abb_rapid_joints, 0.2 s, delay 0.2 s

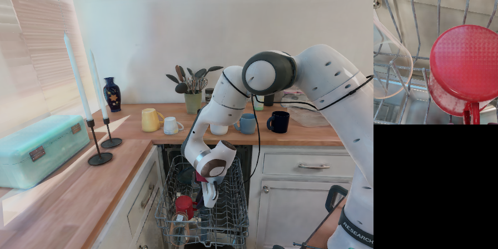R joints 16 44 4 -118 110 173 -100, 524 150 -225, 28 29 -91, 81 -58 7, 33. Camera -39 591 473, 75 -54 -39, -61 -79 -6
MoveAbsJ [15.6,43.5,3.8,-117.7,110.3,172.5,-100.2], vmax, fine, tool0;
g_MoveTo 33.1;

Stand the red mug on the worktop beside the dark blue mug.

MoveAbsJ [16.3,45.9,3.3,-115.2,111.7,172.0,-101.1], vmax, fine, tool0;
g_MoveTo 33.2;
